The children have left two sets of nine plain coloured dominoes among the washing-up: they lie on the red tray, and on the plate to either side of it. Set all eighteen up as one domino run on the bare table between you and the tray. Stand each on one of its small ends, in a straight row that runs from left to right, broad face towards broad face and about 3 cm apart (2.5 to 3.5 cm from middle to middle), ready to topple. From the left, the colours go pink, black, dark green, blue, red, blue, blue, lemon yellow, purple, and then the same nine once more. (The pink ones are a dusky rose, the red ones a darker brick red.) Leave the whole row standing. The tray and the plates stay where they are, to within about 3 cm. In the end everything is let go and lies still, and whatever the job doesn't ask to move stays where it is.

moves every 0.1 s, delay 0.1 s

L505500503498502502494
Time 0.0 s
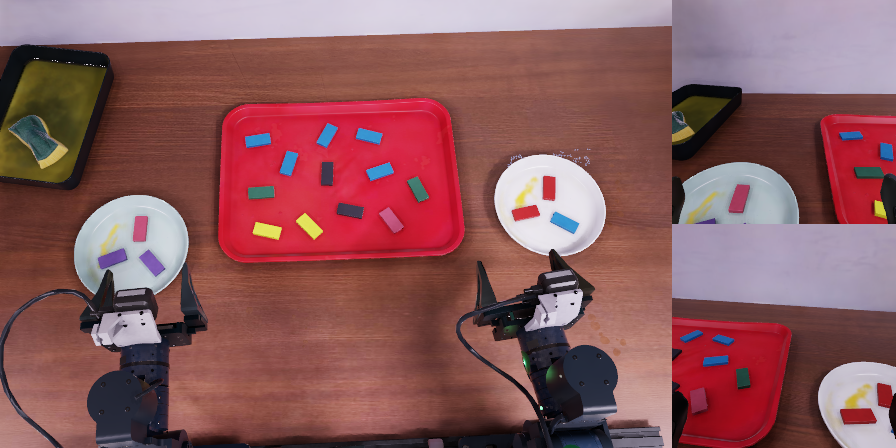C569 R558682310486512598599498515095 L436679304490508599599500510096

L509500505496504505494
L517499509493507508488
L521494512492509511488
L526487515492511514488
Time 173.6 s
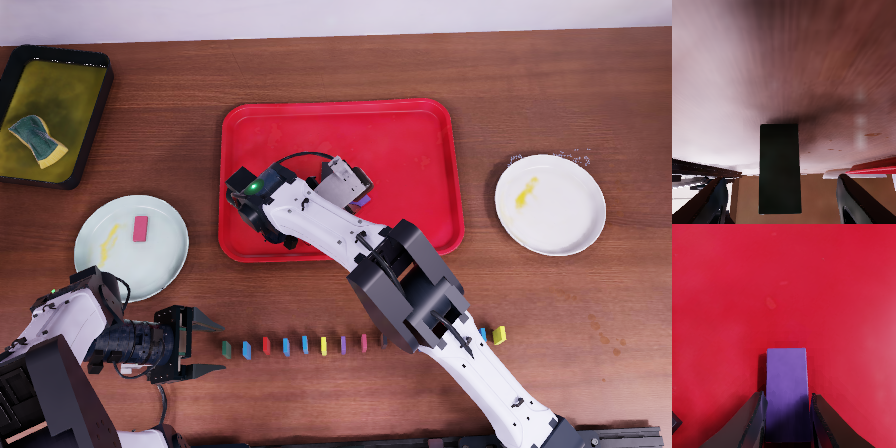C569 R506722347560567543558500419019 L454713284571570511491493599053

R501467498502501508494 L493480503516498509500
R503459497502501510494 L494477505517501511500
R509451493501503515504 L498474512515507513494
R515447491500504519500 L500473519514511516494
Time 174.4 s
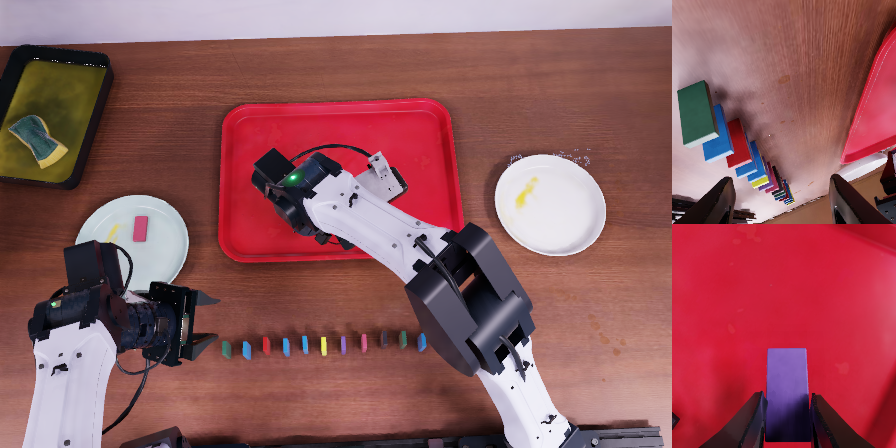C569 R515708338544583535551510414019 L456700295555580524514463592046

R531474478494503521500 L512485537513510519500
R530477477494503521500 L513489537512509519500
R530480476494503521500 L513492538512509519500
R530482476494502521500 L514492539513509519500
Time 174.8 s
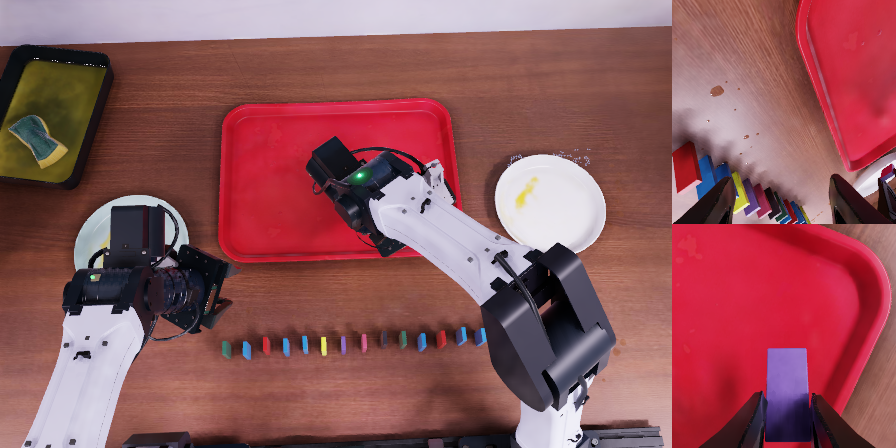C569 R526704331529592526542512410019 L463697306544585528535455582046

R530483476494502522500 L514492539514510519500
R529484476495502522500 L515493540515510520500
R528486475495502522500 L515494540516511520500
R526488475495501522500 L516494540516512521500
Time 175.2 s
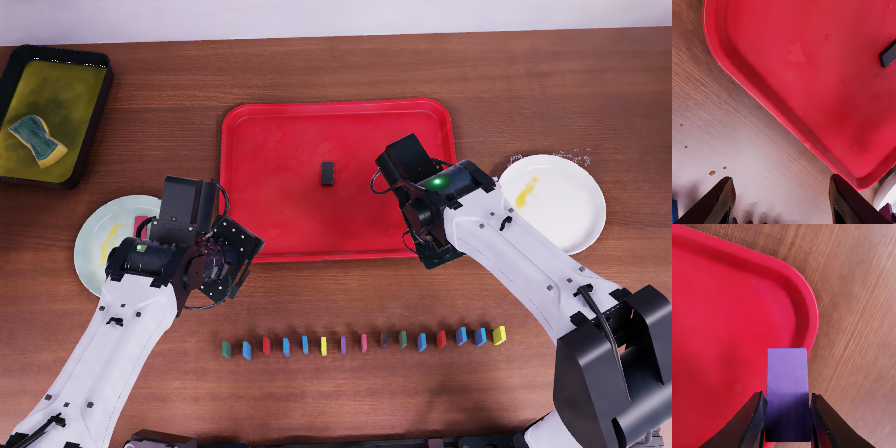C569 R538702322511598516533512406019 L470697317534588534553452570046

R525489475495501522500 L515494540516513521500
R525490475496500522500 L516495541517513521500
R524491475497500522500 L517496541517513521500
R523492474497500522500 L518497540517514521500
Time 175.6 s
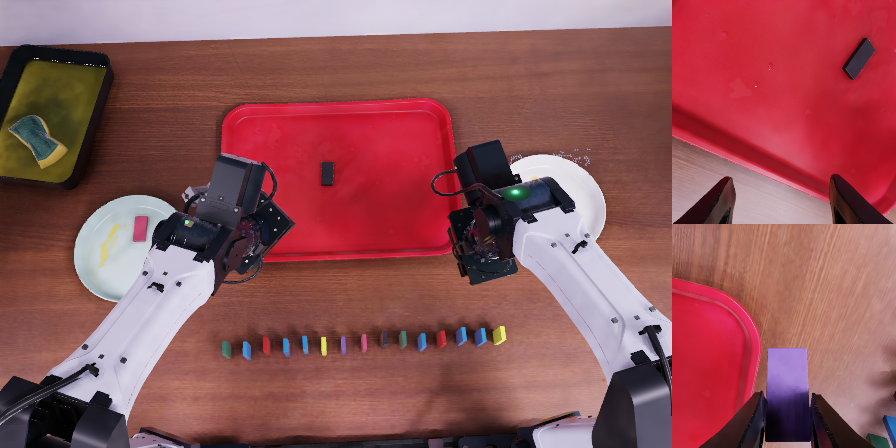C569 R550702314490599508522510403019 L478699330522587544572455553046

R522493473497499522500 L518497540517514521500
R522494473497499522500 L518498540517514521500
R521495474499499522500 L518500539517514521500
R520496475500499522500 L519501539516515521500
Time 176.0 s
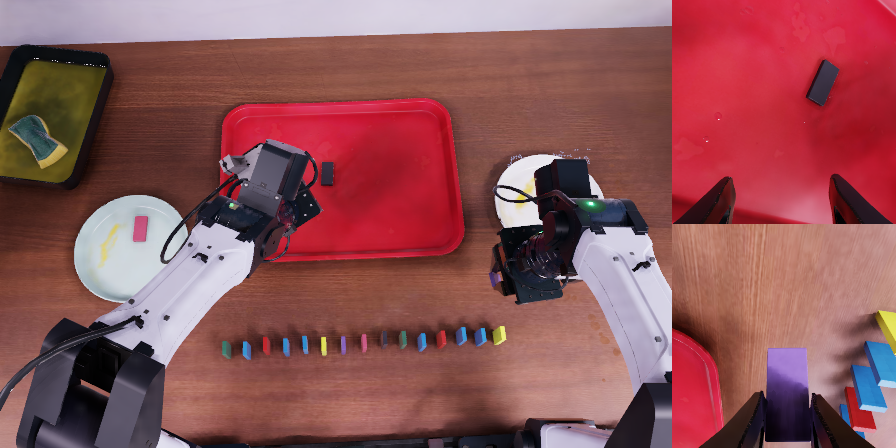C569 R560703306473596501514505401019 L484701340515584553585461537046

R519498476501499522500 L519504537516515522500
R518500477502499522500 L519505537517515522500
R515507478502498521500 L517509533516514521500
R511511481503498519500 L514511528514513520500
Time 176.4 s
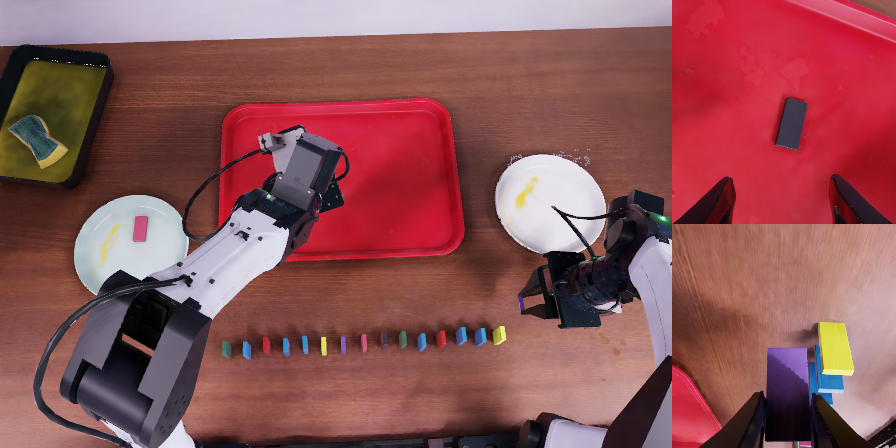C569 R568706297453588497507501400019 L490706351510577563595473518046

R506508486504497515500 L511508522511510517500
R502507491504498512500 L509507517510509515500
R499507494504499510500 L508504515509508512500
R498508495504500509500 L506505512508507511500
